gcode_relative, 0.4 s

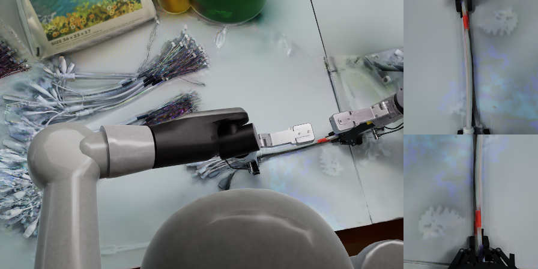R 312 -378 14, -5 48 -88, 100 10 0, 12. L 295 -150 16, 1 -26 -96, -100 -3 0, 34. Camera 108 23 1088, 25 -5 -97, -19 -98 0

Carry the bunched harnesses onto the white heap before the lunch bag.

T1 G91 G1 X0.0 Y0.0 Z0.0 A0.0 B0.0 C0.0 S0.0
T2 G91 G1 X0.3 Y0.0 Z-0.4 A0.2 B0.0 C0.0 S0.0
